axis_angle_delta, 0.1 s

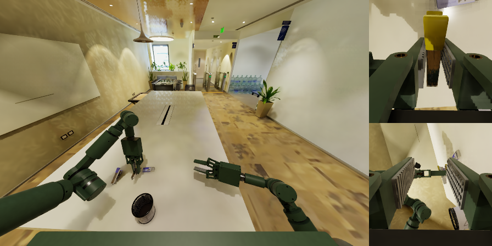R 474 -70 144, 39 91 -14, -27 -3 -96, 38. L 489 287 71, -23 -1 -97, -10 -99 3, 16. Base. Camera 106 -1 646, 85 0 -52, 0 -100 0

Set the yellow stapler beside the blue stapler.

right rotation: -0.02 -0.97 0.23 0.1; gripper: 4.0
left position: 0.4 3.5 -0.7; rotation: 0.32 0.01 0.95 2.7; gripper: 0.0
base: 0.0 0.0 0.0
